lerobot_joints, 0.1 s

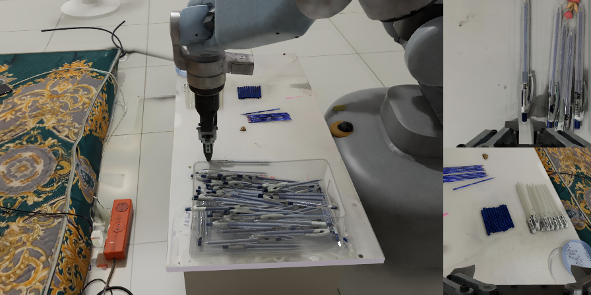R joints -100 44 45 131 -15 -17 -46, 313 -222 178, 48 40 -78, 87 -26 41, 104. L joints -7 -50 68 -78 40 -37 54, 468 215 21, 0 0 -100, -6 100 0, 13. Camera 384 906 609, 6 -77 -63, -100 -7 -1
{"right_j1.pos": -100.4, "right_j2.pos": 43.5, "right_j3.pos": 44.5, "right_j4.pos": 131.0, "right_j5.pos": -14.8, "right_j6.pos": -17.1, "right_j7.pos": -45.8, "right_grip.pos": 100, "left_j1.pos": -6.7, "left_j2.pos": -50.3, "left_j3.pos": 67.7, "left_j4.pos": -77.9, "left_j5.pos": 40.0, "left_j6.pos": -36.6, "left_j7.pos": 53.9, "left_grip.pos": 13}

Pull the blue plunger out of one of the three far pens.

{"right_j1.pos": -100.4, "right_j2.pos": 43.5, "right_j3.pos": 44.5, "right_j4.pos": 131.0, "right_j5.pos": -14.8, "right_j6.pos": -17.1, "right_j7.pos": -45.8, "right_grip.pos": 100, "left_j1.pos": -6.7, "left_j2.pos": -50.8, "left_j3.pos": 68.2, "left_j4.pos": -77.0, "left_j5.pos": 40.2, "left_j6.pos": -36.3, "left_j7.pos": 53.1, "left_grip.pos": 13}
